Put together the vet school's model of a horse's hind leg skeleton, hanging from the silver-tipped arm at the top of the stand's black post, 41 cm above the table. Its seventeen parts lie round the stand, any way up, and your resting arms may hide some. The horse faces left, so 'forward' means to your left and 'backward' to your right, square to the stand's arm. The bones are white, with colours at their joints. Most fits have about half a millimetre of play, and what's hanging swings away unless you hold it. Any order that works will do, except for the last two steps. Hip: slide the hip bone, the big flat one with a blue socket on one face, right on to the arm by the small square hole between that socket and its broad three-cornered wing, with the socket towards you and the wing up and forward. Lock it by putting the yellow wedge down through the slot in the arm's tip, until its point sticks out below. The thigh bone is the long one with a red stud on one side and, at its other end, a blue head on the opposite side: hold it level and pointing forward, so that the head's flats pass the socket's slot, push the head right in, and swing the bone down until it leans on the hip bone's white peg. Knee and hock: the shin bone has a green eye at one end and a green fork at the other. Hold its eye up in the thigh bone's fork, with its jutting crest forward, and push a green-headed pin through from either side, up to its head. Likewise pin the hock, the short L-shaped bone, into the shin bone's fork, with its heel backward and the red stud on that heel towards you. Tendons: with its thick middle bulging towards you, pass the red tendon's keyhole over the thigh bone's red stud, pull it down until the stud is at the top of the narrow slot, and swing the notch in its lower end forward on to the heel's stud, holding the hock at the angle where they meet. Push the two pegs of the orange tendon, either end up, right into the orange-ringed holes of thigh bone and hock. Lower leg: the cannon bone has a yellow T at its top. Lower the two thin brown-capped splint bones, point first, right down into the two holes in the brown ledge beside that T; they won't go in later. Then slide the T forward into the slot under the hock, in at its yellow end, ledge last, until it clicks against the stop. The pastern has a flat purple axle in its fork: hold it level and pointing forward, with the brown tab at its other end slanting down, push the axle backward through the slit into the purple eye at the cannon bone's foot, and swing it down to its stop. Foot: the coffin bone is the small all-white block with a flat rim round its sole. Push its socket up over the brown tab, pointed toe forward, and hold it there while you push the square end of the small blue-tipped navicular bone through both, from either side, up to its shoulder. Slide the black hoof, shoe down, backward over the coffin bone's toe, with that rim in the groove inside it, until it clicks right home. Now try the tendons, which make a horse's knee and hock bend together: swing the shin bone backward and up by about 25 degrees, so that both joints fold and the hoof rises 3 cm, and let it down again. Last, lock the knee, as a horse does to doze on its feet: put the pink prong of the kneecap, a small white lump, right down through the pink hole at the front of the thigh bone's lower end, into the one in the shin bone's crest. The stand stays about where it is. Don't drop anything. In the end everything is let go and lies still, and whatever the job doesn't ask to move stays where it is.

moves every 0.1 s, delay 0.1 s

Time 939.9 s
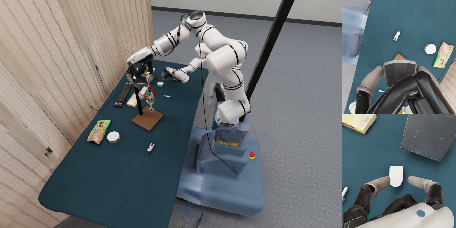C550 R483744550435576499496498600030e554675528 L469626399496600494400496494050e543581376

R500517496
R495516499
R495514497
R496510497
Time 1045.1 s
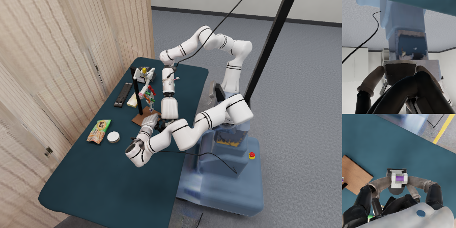C550 R500694402503600505515504401026e540611464 L489707402584552514488494599049e508641349

R502503503
R501502503
R501495502
R500489501
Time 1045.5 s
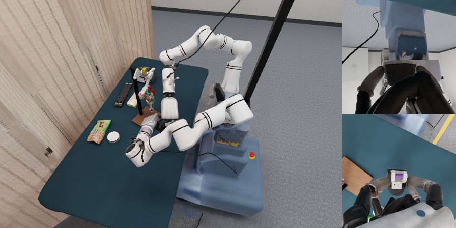C550 R501694402504600504515504401027e540611464 L489707402584552514488494599049e508641349

R499477499
R499469498
R499479499
R499494500
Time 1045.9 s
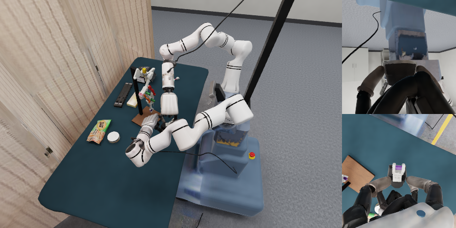C550 R500685402504600504514503401027e542608465 L489707402584552514488494599049e508641349

R501502502
R501501501
hold
hold
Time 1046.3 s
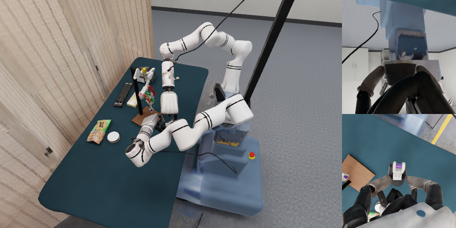C550 R500685402504600504515504401027e542608465 L489707402584552514488494599049e508641349

hold
R499495510498503497500
R497491521495507493500
R494487530492511491500
R495486534491512490500
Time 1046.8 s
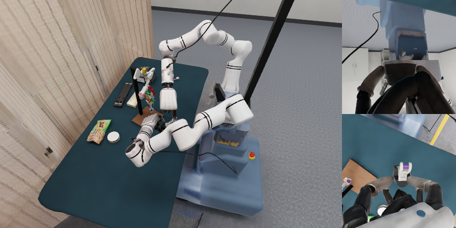C550 R500683408510600500509499400027e541606469 L489707402584552514488494599049e508641349

R496489525494509493500
R497491526494509494500
R499490530492510493500
R497491530493510493500
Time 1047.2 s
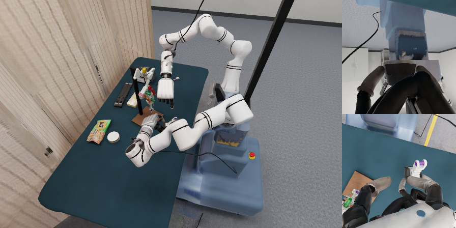C550 R499678419519597488495489401027e541603479 L489707402584552514488494599049e508641349

R498491529493510494500
R499491532492511494500
R498493534493511494500
R500494534493510494500
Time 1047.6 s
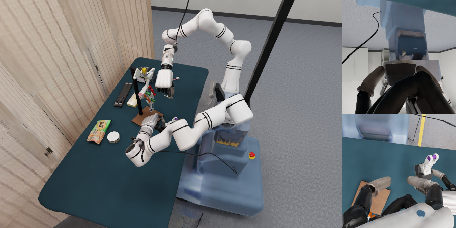C550 R499675431525594476480481404027e541601490 L489707402584552514488494599049e508641349

R502495535493510495500
R503496538493511495500
R501497524495507497500
R502498524496507497500
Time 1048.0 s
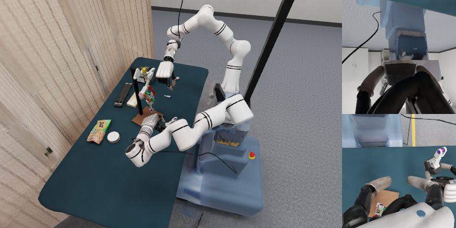C550 R500674445528589465467474409027e543601500 L489707402584552514488494599049e508641349

R506499530495508497500
R506500538495510496500
R505500527496507497500
R507502526497506498500
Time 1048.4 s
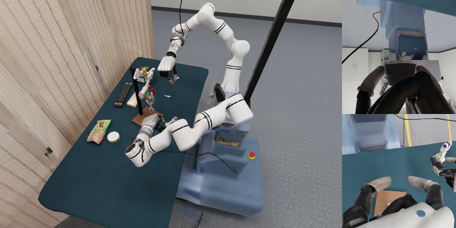C550 R502673456527586456456471415027e545602507 L489707402584552514488494599049e508641349

R511503530496507498500
R512505536496509497500
R508503525497507498500
R510504525498507499500
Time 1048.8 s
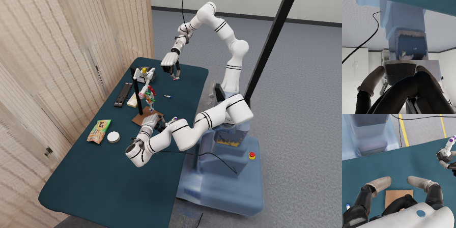C550 R506675468525583450448468421027e547603515 L489707402584552514488494599049e508641349

R514505528498507499500
R516508534497508498500
R511505523498506499500
R513507523499506499500
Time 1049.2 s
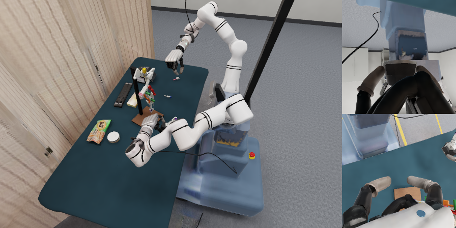C550 R511677478521581445440466427027e550605521 L489707402584552514488494599049e508641349

R518508526499506500500
R521511531499507499500
R515507521499505499500
R516508520499505500500
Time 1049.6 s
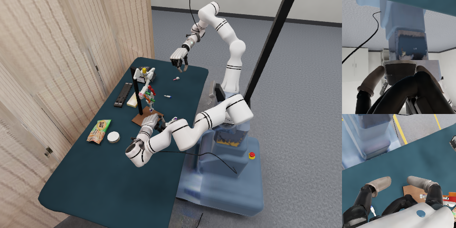C550 R517679487517580443435465432027e553607527 L489707402584552514488494599049e508641349

R520510522500506501500
R524514526500507500500
R517509518500505500500
R518511517501505501500
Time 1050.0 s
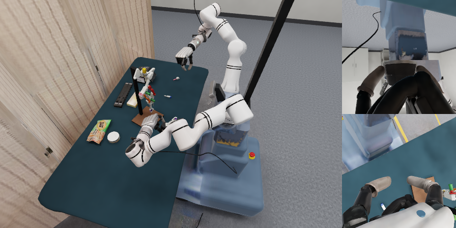C550 R525684497511581442430465437027e557612533 L489707402584552514488494599049e508641349

R522513519502506503500
R527516522502507503500
R519511515501505502500
R517514515502507503500
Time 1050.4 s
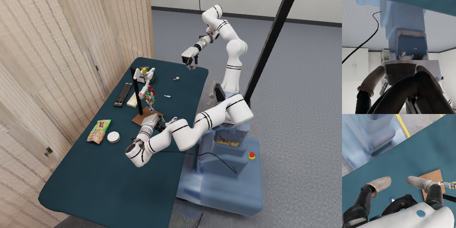C550 R533689505503583444428463441027e562616539 L489707402584552514488494599049e508641349

R519518518504510507500e527516519
R519518517502511505500e529516519
R510515517502513506500
R502515518504516508500
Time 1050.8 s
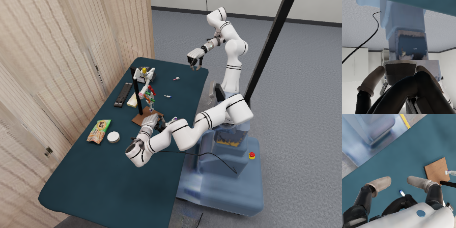C550 R539695512488586449424460449027e571622545 L489707402584552514488494599049e508641349

R496513519502519507500
R491510521501519506500
R487508523500520506500e523512507
R487507525500520505500e524511506
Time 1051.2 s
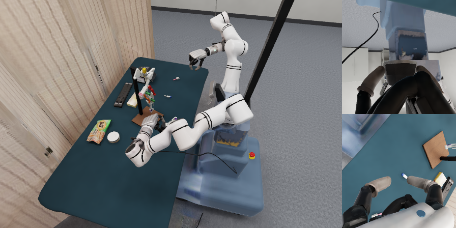C550 R537700520468585458418453467027e578629549 L489707402584552514488494599049e508641349

R489507528500520503500
R490507528500520503500
R494505517500513502500
R497504515499511501500
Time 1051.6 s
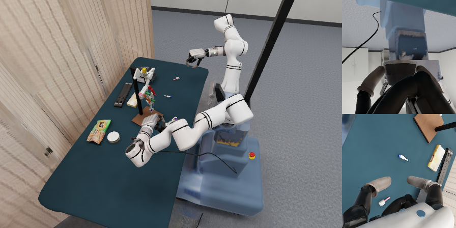C550 R533702530454583469415449488027e585634551 L489707402584552514488494599049e508641349

R497503517499511501500e513503501
R498504517499511501500e514503501
R499504514500509500500
R499503511500507500500
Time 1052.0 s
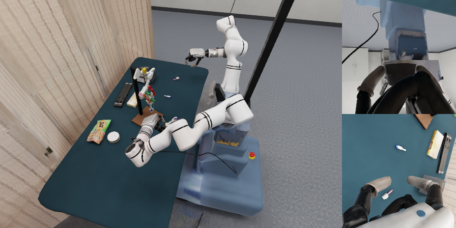C550 R531703535449582475415447499027e588635552 L489707402584552514488494599049e508641349

R500503509499506500500
R500503508499506500500
R500502508500505500500
R500502508500505500500e509500500
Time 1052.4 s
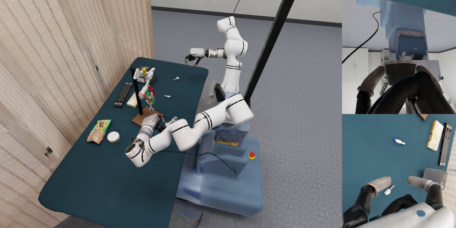C550 R531704539447582479415447507027e590636552 L489707402584552514488494599049e508641349

R501502508500505500500e510501500
R501502505500503500500
R501501503
hold
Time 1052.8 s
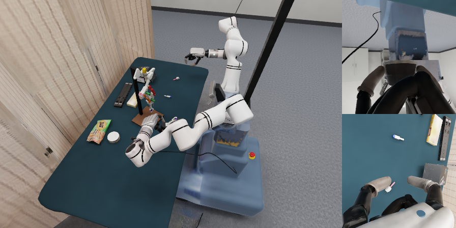C550 R531704541446582482416447511028e592636552 L489707402584552514488494599049e508641349

hold
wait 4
L505488497496499497490
L510475495492497494490
L513463492489496493490
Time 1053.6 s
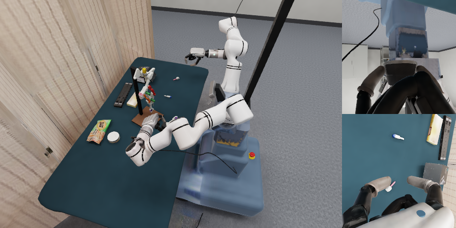C550 R531705541446582482416447511028e592637552 L491704401586549513486498599049e509636348

L515458490488496492490
L515456490487496491490
L516457491487496491490
L514462492489497493490
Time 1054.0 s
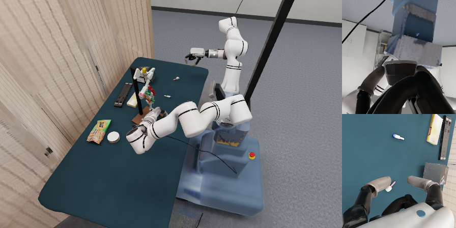C550 R531705541446582482416447511028e592637552 L496690398591540512481515597049e513618348

L512467492490497494490
L507482495495499497490
L503494498e504497497
hold
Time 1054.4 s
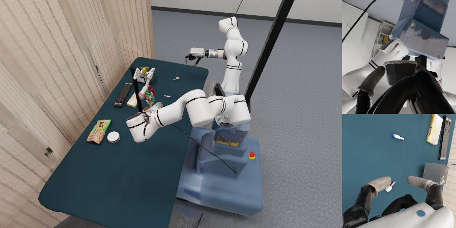C550 R531705541446582482416447511028e592637552 L501677395593534511479529593049e519607350

hold
hold
hold
R496501496503496500500
R491502492507492499500
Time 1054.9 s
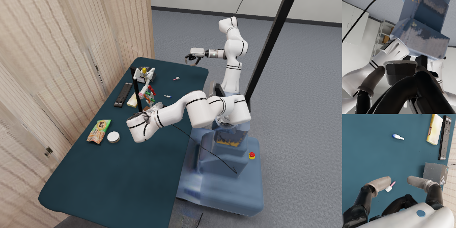C550 R531705541446582482416447510028e592636552 L501677395593534511479529593049e519607349

R487501487511488499500
R486501486513486499500
R486501485513485500500
R486501485513484499500
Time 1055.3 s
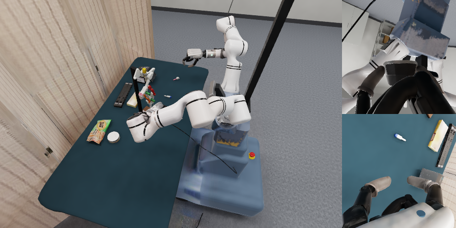C550 R526706537449585487415448489028e587635551 L501677395594534511479529593049e519607349

R486501485513485499500
R486502486514485499500
R487505485513485499496
R486507486513485499500
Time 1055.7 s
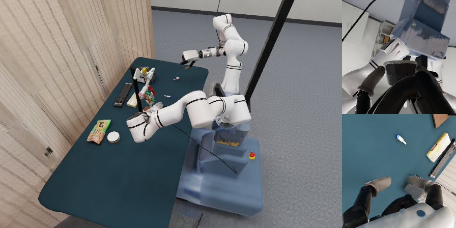C550 R521707531453588493420454462028e581631550 L501677395594534511479529593049e519607349

R486510486513485499500
R486512486514484500500
R486516485514484499500
R486520484513485499500
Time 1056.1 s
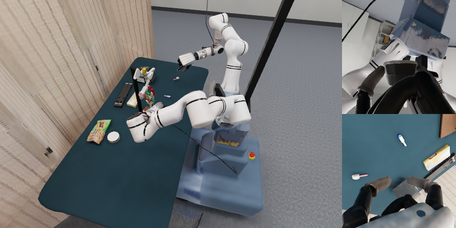C550 R516710527454589499428462441028e575630549 L501677395594534511479529593049e519607349

R486525484513485499500
R486528484513485499500
R486530485512486499500
R487532486511486499500
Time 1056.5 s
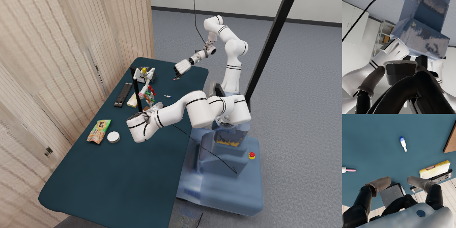C550 R509721521454589508444478420028e567633546 L501677395594534511479529593049e519607349

R491524490508490499500
R491524490508491500500
R489529490509490500500
R490531489508490499500
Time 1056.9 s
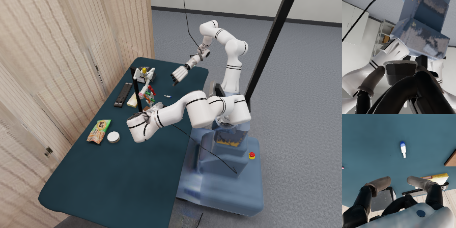C550 R505732518454588512455489411028e560639544 L501677395594534511479529593049e519607349

R490528491508491499500
R492526492507492499500
R493523493506493500500
R497514495503495500500
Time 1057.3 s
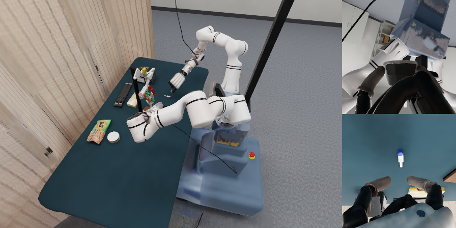C550 R501743515453587516466499406028e555647541 L501677395594534511479529593049e519607349

R498511497501497500500
R498511499
R500512499
R501507499
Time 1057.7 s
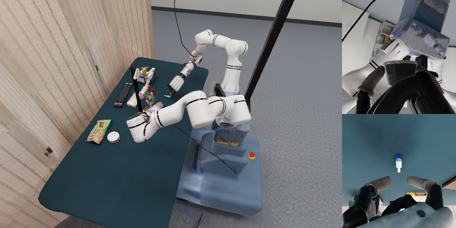C550 R500748514452586516469500405028e554652539 L501677395594534511479529593049e519607349

R500506499
R499506500
R500507500
R500507499
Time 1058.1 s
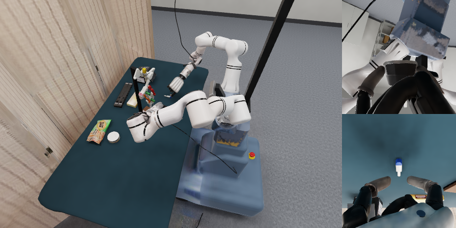C550 R499751514452586516469500405028e554655539 L501677395594534511479529593049e519607349

R500507499
R500505499
R500502500
hold
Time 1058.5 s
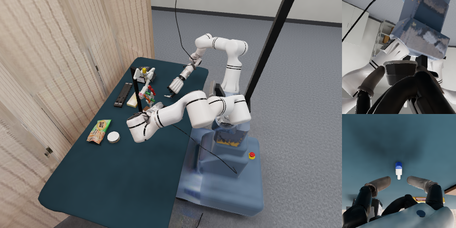C550 R499753514452586516469500405028e555657538 L501677395594534511479529593049e519607349

hold
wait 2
R499506500
R497512501
R496516501
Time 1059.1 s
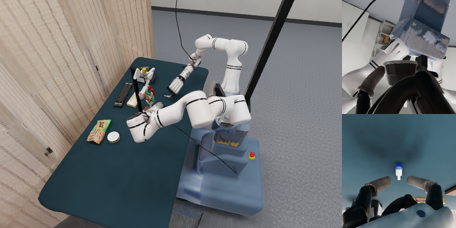C550 R498755514452586516469500405028e555659538 L501677395594534511479529593049e519607349

R496515501501500499500
R495514501
R494514502
R497509501500500500489
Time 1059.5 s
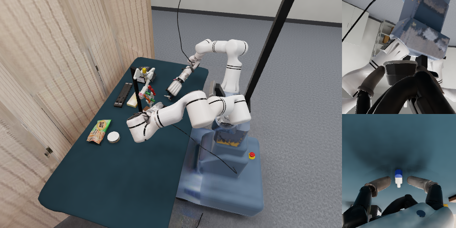C550 R496760515453587517468501405028e555666535 L501677395594534511479529593049e519607349

R500504499500499500489
R500500500500499500495
hold
hold
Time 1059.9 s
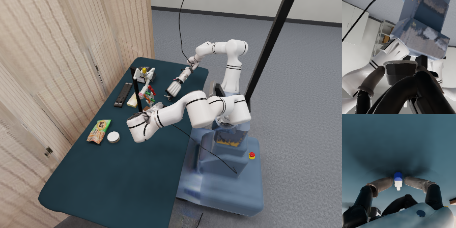C550 R495762515453587516469501405019e556669534 L501677395594534511479529593049e519607349

hold
R501502500
R501503500
R500502500500500500483
R500501500500500500483
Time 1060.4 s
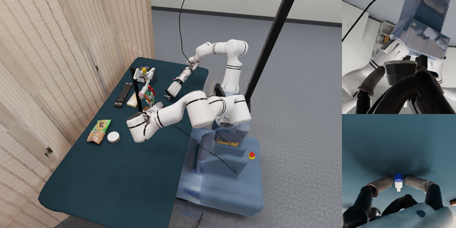C550 R496762515453587516469501405019e556669534 L501677395594534511479529593049e519607349

R500500501500500500493
R500500501500500500493
R500500500500500500493
R500494500
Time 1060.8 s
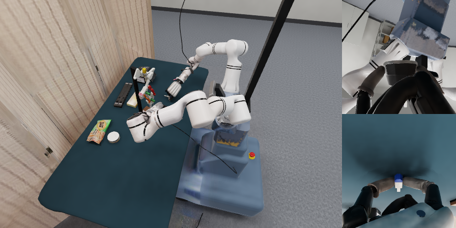C550 R496762515453587516469501405012e556669534 L501677395594534511479529593049e519607349

R500488500
R497470502
R496456502
R494468503
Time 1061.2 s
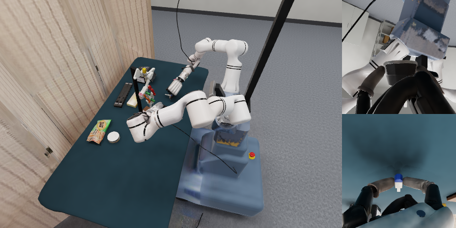C550 R497756515454587516470501405012e554662536 L501677395594534511479529593049e519607349

R495488503
R498499500
R498498500
R498498501
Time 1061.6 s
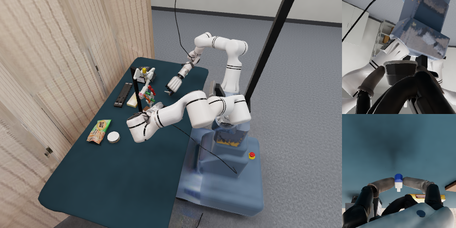C550 R496750515453587516469501405012e553655538 L501677395594534511479529593049e519607349

R497498501
R498498501
hold
hold
